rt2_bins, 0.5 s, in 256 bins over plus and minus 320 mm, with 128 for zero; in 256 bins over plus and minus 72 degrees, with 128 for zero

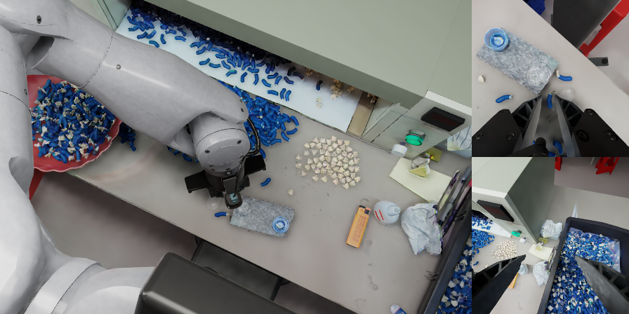R 352 -303 243, 54 14 -83, 26 -97 0, 82. L 206 87 15, -19 -18 -97, -68 73 0, 21. Camera 99 21 914, 19 9 -98, 43 -90 0

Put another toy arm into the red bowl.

0 128 128 128 128 128 128 2 128 128 128 128 129 128 255
